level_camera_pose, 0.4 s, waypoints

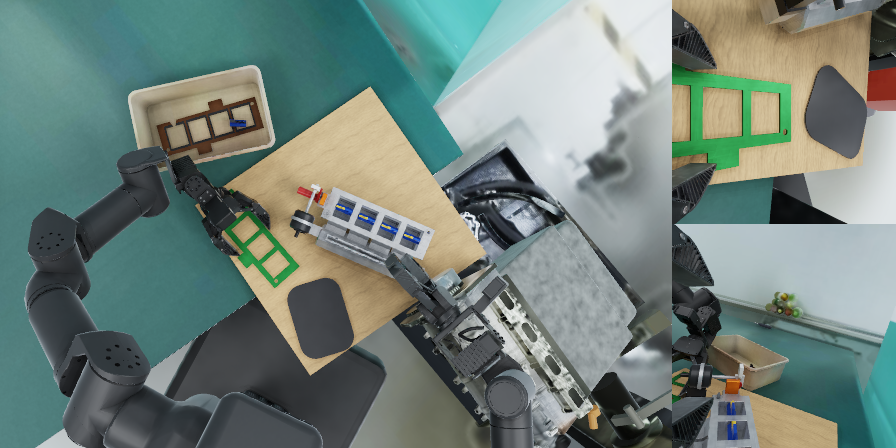R 109 1268 3, -63 23 74, 34 94 0, 100. L -195 1510 30, 49 67 -56, -75 -1 -66, 89. Camera 1532, 0 100 5, 100 0 0
R527817251437523574534594500100 L451878257549567444425499434089

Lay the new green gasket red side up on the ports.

L452878258549567444425500434081
